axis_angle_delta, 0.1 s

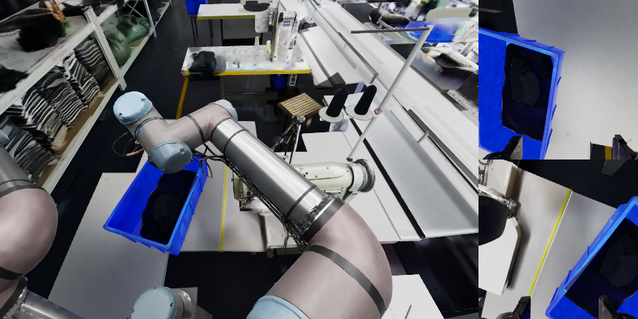R 402 173 593, 28 -8 -96, -30 94 -17, 69. L 399 738 524, 28 -34 -90, 10 94 -32, 88. Camera -69 -17 1158, 64 -2 -77, -5 -100 -1

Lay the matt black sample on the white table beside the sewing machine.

right position: 1.3 10.8 -5.0; rotation: -0.38 0.62 0.68 7.4; gripper: 6.3
left position: 0.0 0.8 -0.3; rotation: -0.90 0.32 -0.29 0.3
